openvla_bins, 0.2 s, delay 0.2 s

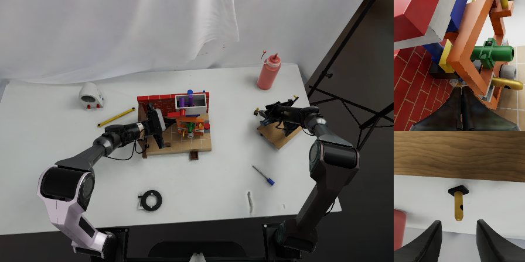R 284 -84 1002, -43 -18 88, -78 56 -27, 34. L -93 -35 897, 72 -23 65, 28 96 3, 0. Camera 940, -1 -42 -91

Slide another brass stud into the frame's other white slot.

128 128 128 128 128 128 88 129 130 127 128 128 128 0
